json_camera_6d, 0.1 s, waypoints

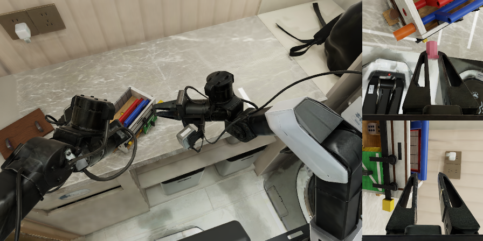R -59 -27 635, -96 0 27, -22 -59 -78, 24. L -160 45 577, 6 -5 100, 80 -60 -8, 14. Camera 675, 0 -52 -85
{"right": {"position": [-0.059, -0.027, 0.635], "rotation": [-0.165, 0.808, -0.565, -0.220, -0.589, -0.778], "gripper": 0.024}, "left": {"position": [-0.160, 0.045, 0.577], "rotation": [-0.600, -0.800, -0.002, 0.797, -0.598, -0.083], "gripper": 0.014}}

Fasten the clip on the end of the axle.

{"right": {"position": [-0.059, -0.027, 0.635], "rotation": [-0.162, 0.808, -0.566, -0.222, -0.589, -0.777], "gripper": 0.025}, "left": {"position": [-0.134, 0.025, 0.593], "rotation": [-0.362, -0.931, -0.049, 0.917, -0.346, -0.200], "gripper": 0.000}}
